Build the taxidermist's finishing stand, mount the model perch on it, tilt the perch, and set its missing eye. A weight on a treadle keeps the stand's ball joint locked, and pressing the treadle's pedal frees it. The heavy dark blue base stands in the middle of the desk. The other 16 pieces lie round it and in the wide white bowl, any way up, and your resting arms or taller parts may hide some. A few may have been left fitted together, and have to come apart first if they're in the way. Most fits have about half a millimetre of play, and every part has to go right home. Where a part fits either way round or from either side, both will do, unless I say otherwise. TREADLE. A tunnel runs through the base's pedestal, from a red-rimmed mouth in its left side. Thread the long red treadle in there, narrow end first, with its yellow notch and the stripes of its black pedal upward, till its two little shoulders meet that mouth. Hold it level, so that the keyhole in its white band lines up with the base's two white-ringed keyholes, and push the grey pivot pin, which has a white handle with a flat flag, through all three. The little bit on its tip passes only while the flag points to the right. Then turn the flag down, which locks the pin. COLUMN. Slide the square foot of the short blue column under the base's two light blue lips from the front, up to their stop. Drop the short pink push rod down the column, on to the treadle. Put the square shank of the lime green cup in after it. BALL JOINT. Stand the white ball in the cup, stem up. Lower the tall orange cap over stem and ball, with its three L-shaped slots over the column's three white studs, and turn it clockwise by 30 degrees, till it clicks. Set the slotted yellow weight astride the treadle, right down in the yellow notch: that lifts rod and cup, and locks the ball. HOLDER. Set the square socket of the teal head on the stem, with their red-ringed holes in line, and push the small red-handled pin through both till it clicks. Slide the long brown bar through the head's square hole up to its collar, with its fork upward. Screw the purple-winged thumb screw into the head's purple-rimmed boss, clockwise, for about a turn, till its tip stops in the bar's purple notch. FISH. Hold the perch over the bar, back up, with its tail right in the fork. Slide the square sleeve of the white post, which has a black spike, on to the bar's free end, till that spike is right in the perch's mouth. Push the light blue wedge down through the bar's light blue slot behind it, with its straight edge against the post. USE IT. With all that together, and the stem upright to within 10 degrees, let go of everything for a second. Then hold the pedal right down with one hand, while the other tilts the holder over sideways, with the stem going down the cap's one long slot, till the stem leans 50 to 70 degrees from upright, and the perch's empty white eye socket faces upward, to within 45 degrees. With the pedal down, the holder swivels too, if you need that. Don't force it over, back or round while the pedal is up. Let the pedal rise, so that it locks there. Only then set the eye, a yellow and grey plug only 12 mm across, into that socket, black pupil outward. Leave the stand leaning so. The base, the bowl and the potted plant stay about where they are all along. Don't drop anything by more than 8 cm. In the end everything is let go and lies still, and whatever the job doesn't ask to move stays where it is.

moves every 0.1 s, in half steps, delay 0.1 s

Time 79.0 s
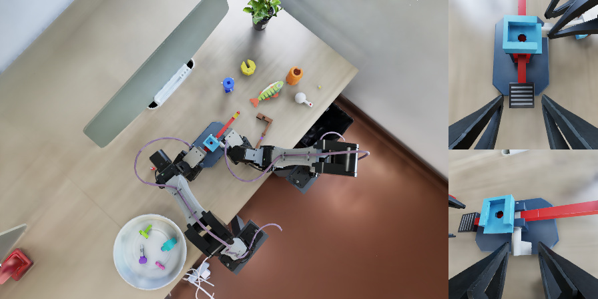C585 R498782281439572534564519575043 L467778265536586537575497434056

R492484488 L493464493
R485482484 L496478496
R485484481 L496484498
R489492483 L494484500
R498500489 L493484501
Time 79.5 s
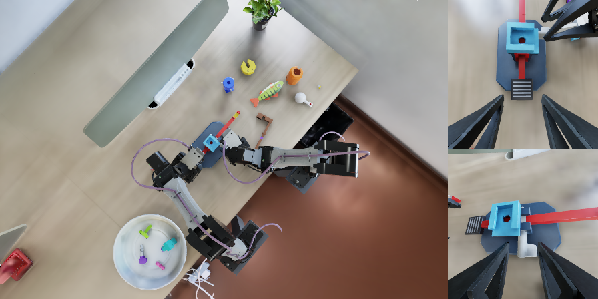C585 R495779279438571534563519575043 L466775264536586537575497434056

R502512493 L493484501
R500520492 L493486501
R498526489 L494490503
R495524489 L497496503
R492522488
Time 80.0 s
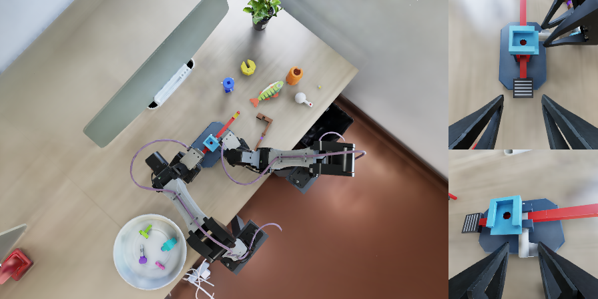C585 R495782279440573534564517575043 L465772264535586538575499434056

R493520490497502506500
R495524489
R498524489
R500518489
R502512490
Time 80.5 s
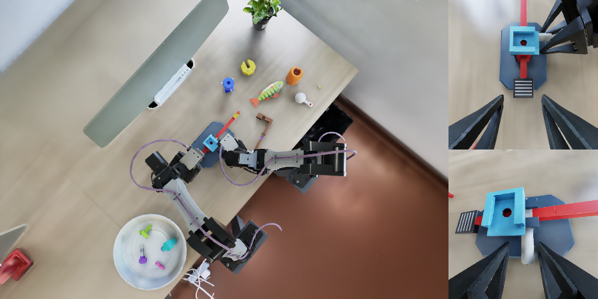C585 R493786278440572534564518575043 L465772264535586538575499434056

R503508492
R505508490
R505508490
R505506490
R506506492
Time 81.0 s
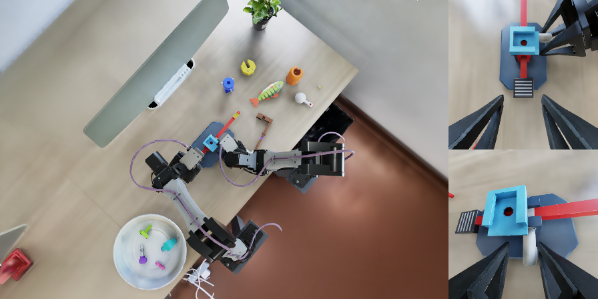C585 R493786277439572534564518575043 L465772264535586539575499434056

R507506496
R511506500
R514506503
R517506506
R514504503
R510502502
R507500499
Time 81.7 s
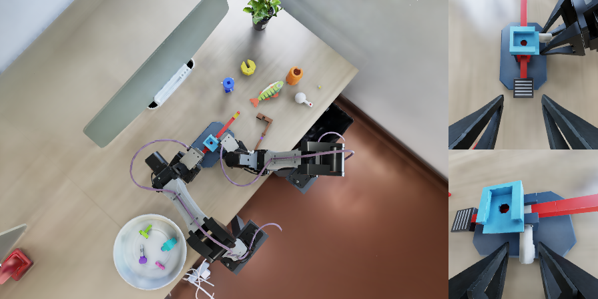C585 R494787278440572535565518574043 L465772264535586539575499434056

R506500497
R509500497
R509500497
R506498497
R499492499
